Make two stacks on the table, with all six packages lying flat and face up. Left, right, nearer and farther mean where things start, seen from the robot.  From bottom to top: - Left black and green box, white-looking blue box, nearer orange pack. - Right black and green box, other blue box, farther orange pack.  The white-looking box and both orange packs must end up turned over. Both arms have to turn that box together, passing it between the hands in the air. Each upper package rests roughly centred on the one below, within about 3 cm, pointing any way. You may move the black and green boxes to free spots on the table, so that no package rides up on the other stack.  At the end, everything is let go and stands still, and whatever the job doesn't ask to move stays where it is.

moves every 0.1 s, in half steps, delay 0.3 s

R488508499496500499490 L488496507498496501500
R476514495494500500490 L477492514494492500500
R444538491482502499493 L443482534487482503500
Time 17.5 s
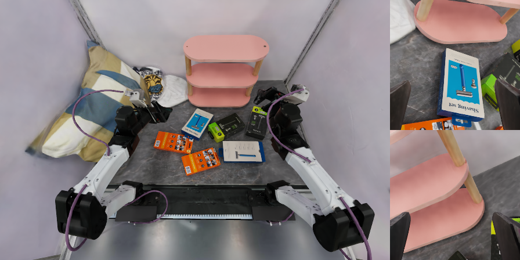C560 R573633369519500598591539482086 L458651367547516587583457464085

R418558488473504499500 L412462556482472503500
R391578482461510497500 L381440575478462506500
R386582478457516496500 L372436578475460508500
R384574476457522496500 L389454562473466507500
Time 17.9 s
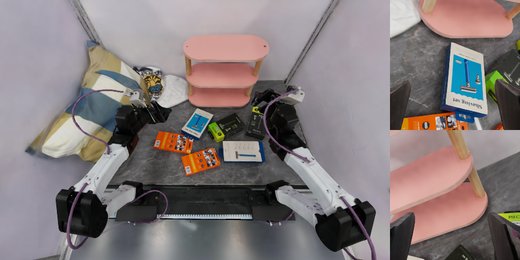C560 R567636368517504599591537483076 L455653368543522588584455470085

R389576473459524497500 L409474545473472507500
R394582472457526496500 L445490520480484505500
R393588468457526496500 L471492506489492503500
R391588467456526494500 L484488500497496503500
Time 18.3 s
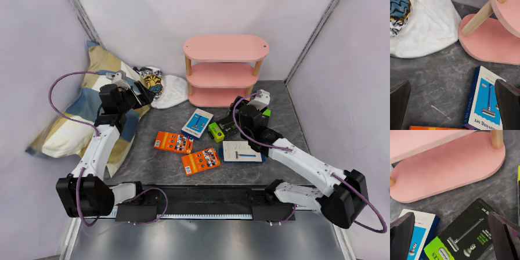C560 R543651365514526595593529479076 L437644381525532591589455492085

R392588464456524494500 L489482501
R392588462457522492500 L488476505505498504500
R395588460455520491500 L488472507507498504500
R392588457453518491500 L490472507507498504500
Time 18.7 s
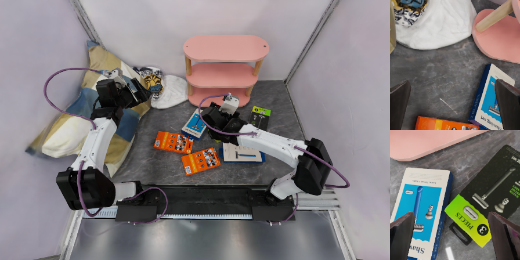C560 R520666362518548586592521468076 L433646382521541589589455500085

R390590455451516490500 L492478506507498504500
R413578455455512490500 L497490503
R436564453460510489500
R476536458470508488500
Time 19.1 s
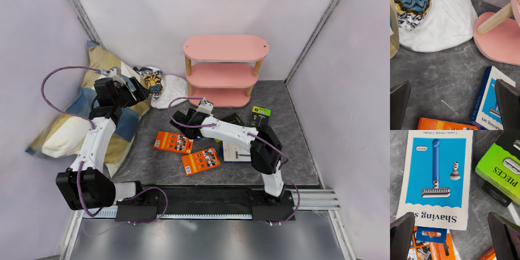C560 R497680359524565572590512459076 L432643382519540590590456500085

R498512468480506488500
R518498474489504489500
R520492481494502490500
R516494488496502491500
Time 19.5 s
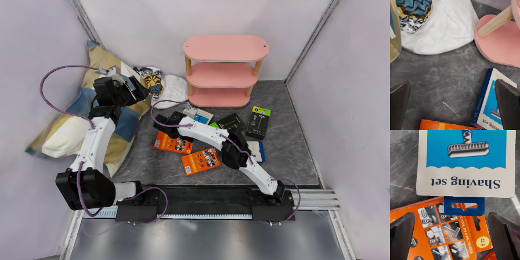C560 R482691356526576559589505454076 L431643383519539590590457500085

R511494491498502493500
R511494491500502494500
R508494492500500494500
R508498494500500494500
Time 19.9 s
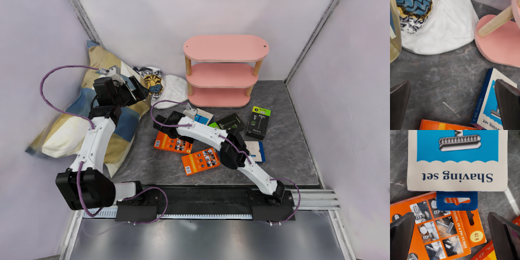C560 R483691354528578556588502453076 L431643383518539590590457500085

R505498495
R504498501
R503500503
R501498504
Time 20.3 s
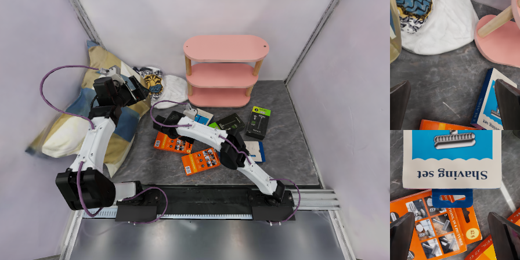C560 R484691353530578555588500453076 L431643383518539590590457500085

R501498504
R501498504
R501498504
R501498504
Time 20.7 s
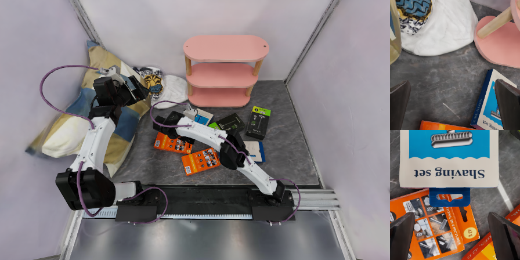C560 R485691353531578555588499453076 L431642383518539590590457500085

R501498504
hold
hold
hold
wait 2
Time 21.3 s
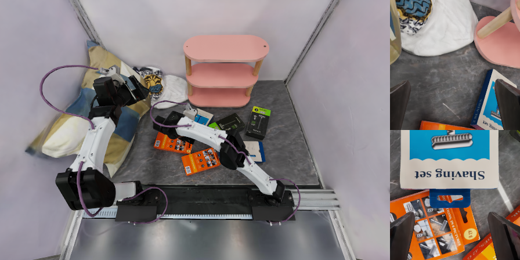C560 R485691353531577555588499453076 L431642383518539590590457500085

hold
hold
hold
hold
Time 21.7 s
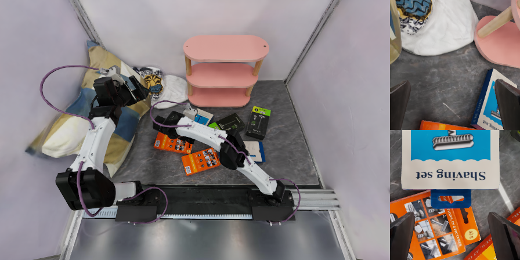C560 R485691353531577556588499453076 L431643383518539590590457500085

R501502498503500497500
R499504496508500494500
R499518496513500491500
R496534493518500488500
R499554496515500490500
R497558503512500493500
R500554515509502498500
